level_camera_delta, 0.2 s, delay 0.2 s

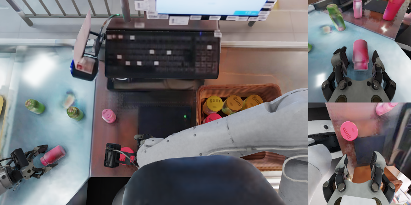R -44 797 60, -22 96 19, 8 -17 98, 69. L -406 933 43, 78 34 52, 55 0 -83, 70. Camera 964, 0 96 27, 100 0 0

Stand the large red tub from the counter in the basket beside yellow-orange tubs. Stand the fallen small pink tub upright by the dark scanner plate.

R458539477500482496500 L500500500500500500499
